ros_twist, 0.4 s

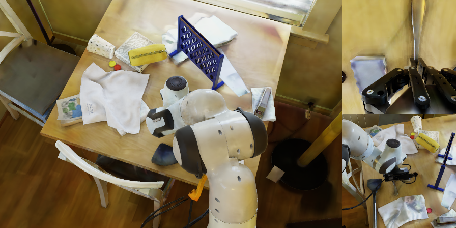R 530 141 21, -2 0 -100, -92 38 2, 7. Camera -84 164 1367, 45 0 -89, 0 -100 0

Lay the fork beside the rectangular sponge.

twist: {linear: {x: 0.002, y: 0.002, z: -0.001}, angular: {x: 0.00, y: -0.01, z: 0.00}}
gripper: {position: 0.000}
